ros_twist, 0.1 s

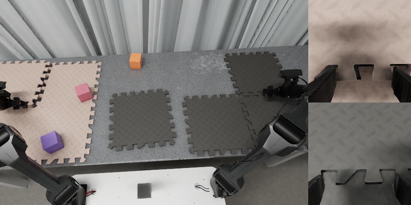R 377 -637 49, 60 -2 -80, -2 -100 1, 87. L 405 616 47, 50 0 -87, -3 -100 -2, 73. Camera -104 -34 795, 52 -2 -85, -7 -100 -2

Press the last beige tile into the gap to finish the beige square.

right_twist: {linear: {x: 0.000, y: 0.000, z: 0.000}, angular: {x: 0.00, y: 0.00, z: 0.00}}
right_gripper: {position: 0.088}
left_twist: {linear: {x: -0.003, y: 0.001, z: -0.001}, angular: {x: 0.01, y: 0.02, z: 0.00}}
left_gripper: {position: 0.069}
